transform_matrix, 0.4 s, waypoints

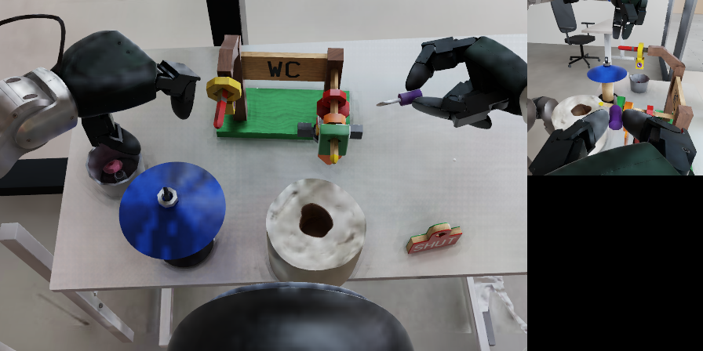R 380 -144 202, -23 94 -25, 97 24 -1, 12, tips -13 77 129, -13 98 127, -50 44 61. L 326 138 230, -18 -32 -93, 56 -81 17, 48, tips 30 57 123, 33 114 128, 53 42 46. Camera -8 5 766, 46 3 -89, 1 -100 -3
right matrix: -0.051 0.972 -0.231 0.380 0.247 0.237 0.940 -0.144 0.968 -0.009 -0.252 0.202; gripper: 0.012; thumb: -0.013 0.077 0.129; index: -0.013 0.098 0.127; middle: -0.050 0.044 0.061
left matrix: 0.807 0.562 -0.180 0.326 0.491 -0.809 -0.324 0.138 -0.328 0.173 -0.929 0.230; gripper: 0.048; thumb: 0.030 0.057 0.123; index: 0.033 0.114 0.128; middle: 0.053 0.042 0.046

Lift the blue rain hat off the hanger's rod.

right gripper: 0.000
left matrix: 0.467 0.806 -0.362 0.309 0.607 -0.591 -0.532 0.170 -0.643 0.029 -0.765 0.192; gripper: 0.046; index: 0.033 0.113 0.128
